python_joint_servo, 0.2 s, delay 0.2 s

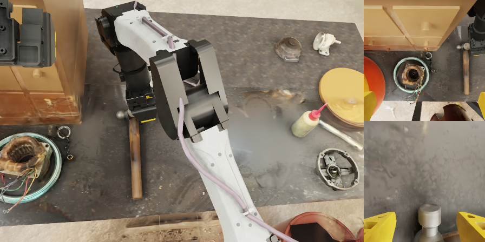R joints 25 157 133 -87 9 113, 399 -50 31, -25 -28 -93, -96 -2 26, 57. L joints -15 77 97 -83 -7 -14, 278 159 380, 47 1 -88, 2 -100 0, 94. Camera 1 -4 702, 47 -16 -87, -8 -99 14
right.servo_j([0.437, 2.737, 2.328, -1.517, 0.153, 1.977])
right.gripper.move(0.057)
left.servo_j([-0.255, 1.353, 1.700, -1.450, -0.123, -0.238])
left.gripper.move(0.094)

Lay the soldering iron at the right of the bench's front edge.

right.servo_j([0.321, 2.554, 2.305, -1.502, 0.087, 1.965])
right.gripper.move(0.065)
